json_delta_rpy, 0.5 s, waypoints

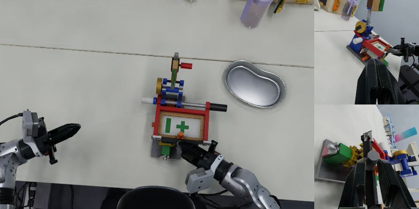R 213 -50 98, 49 83 -26, 59 -10 80, 15. L 239 201 141, 46 -89 -2, -76 -41 51, 0. Camera 68 2 925, 29 1 -96, 5 -100 0

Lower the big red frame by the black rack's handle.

{"right": {"position": {"x": -6.4, "y": 2.0, "z": -13.1}, "rotation": {"roll": -1.6, "pitch": -3.3, "yaw": 1.1}}, "left": {"position": {"x": 0.1, "y": -0.2, "z": -0.1}, "rotation": {"roll": 0.0, "pitch": -0.1, "yaw": 0.0}}}
